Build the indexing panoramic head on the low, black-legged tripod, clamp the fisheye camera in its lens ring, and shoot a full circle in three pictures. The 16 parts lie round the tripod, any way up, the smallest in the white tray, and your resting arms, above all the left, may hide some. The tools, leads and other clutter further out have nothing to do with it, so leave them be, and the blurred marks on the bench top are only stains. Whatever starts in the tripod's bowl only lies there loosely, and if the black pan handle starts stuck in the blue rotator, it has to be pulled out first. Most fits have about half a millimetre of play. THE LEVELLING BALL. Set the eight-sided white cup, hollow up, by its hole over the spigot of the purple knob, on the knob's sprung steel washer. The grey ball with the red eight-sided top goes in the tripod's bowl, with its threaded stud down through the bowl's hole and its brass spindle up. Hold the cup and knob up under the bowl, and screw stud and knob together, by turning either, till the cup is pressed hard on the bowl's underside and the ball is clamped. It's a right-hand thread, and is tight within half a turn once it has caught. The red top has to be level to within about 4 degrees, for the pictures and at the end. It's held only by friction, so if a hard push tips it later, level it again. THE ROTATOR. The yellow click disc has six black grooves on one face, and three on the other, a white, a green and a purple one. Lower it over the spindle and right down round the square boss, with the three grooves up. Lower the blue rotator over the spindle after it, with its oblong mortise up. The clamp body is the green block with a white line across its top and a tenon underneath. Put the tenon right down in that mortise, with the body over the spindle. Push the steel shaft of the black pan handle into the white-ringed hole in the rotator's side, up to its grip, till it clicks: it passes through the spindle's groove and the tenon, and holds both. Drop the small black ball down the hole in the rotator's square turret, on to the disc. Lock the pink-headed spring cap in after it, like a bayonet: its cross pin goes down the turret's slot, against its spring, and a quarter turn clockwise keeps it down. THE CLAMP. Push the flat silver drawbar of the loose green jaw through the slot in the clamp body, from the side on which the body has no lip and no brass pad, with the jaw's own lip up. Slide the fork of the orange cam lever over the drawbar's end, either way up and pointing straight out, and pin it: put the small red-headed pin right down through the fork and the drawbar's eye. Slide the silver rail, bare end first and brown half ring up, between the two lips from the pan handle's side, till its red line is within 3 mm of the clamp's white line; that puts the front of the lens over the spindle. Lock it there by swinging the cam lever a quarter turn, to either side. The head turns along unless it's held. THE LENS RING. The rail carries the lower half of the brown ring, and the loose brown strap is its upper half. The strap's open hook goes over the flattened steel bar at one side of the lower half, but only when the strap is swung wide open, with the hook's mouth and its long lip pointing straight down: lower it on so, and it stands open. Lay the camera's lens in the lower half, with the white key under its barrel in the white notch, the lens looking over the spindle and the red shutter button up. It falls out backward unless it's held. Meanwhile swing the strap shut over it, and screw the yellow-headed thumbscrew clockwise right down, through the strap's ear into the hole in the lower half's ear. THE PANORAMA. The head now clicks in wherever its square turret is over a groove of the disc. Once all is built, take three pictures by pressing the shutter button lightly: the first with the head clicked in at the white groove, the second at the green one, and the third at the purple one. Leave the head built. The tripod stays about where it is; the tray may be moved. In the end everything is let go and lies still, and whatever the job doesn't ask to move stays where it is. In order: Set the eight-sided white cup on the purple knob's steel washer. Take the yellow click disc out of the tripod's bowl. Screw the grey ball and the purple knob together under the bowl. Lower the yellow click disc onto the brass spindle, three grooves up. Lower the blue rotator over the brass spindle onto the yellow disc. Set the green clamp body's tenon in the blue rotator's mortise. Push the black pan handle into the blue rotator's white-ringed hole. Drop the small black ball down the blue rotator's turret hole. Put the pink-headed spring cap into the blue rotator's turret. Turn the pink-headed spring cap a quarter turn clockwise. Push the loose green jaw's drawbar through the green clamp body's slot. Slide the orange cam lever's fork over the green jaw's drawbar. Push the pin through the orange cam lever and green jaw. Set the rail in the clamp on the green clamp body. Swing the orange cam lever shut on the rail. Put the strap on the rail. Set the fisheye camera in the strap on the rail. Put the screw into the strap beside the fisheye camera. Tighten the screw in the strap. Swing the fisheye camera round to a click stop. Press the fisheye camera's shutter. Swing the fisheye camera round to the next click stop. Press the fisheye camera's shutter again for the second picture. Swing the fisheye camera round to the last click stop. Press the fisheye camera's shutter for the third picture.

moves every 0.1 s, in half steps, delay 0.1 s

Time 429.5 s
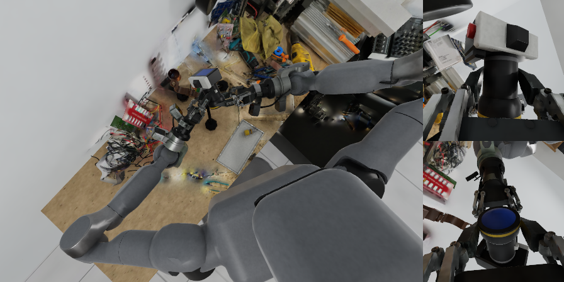C584 R504678303403497477516421441060e644620304 L503670314556456571517423439050e409670194

L500502500500500500511
L500502500500500500510
L498504500
L498506502
L498506502
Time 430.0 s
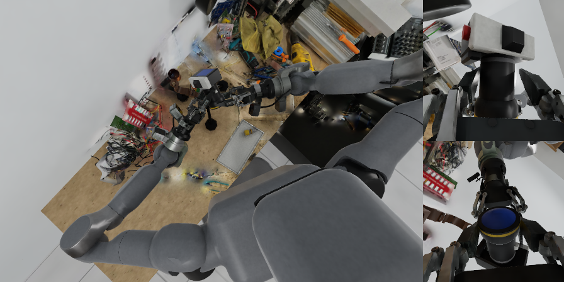C584 R504679303403498478516421441060e644620304 L504669313556455570516423438060e409670194

L498506500
L498506500
L498506502
L498506502
L498506502
L498508502
L498508502
L498506500
L498506500
L498506502
L498506502
L498506500
L498506500
L498506502
L500506502
L500506502
L498506500
L498506500
L498506502
L498506502
L498506502
L498506500
L498506502
L500506502
L500506500
L500506500
L491512493
L485518483
L474528470
L472534464
L478530473
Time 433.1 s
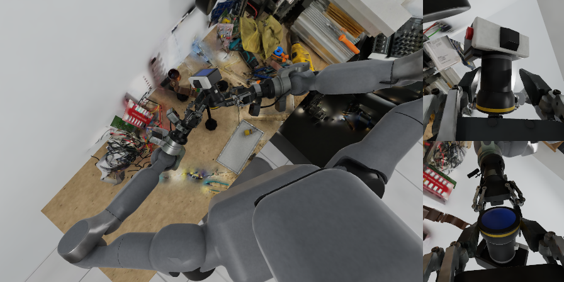C584 R504679303403497477516421441060e644620304 L499671308556455570517424437060e408668190

L482526477
L482522477
L483524479
L487522483
L489520487
